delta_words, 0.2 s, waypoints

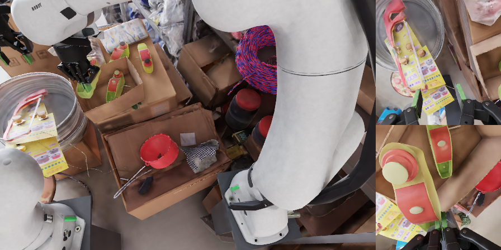R -280 582 456, 8 98 -20, 97 -12 -23, 5. L -483 532 507, 0 100 -1, 98 0 20, 59. Camera 718, 8 87 49, 100 -9 0

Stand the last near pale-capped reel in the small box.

R right 1 down 29 ccw 2 tipleft 1 close 4 L right 0 tipaway 0 close 1
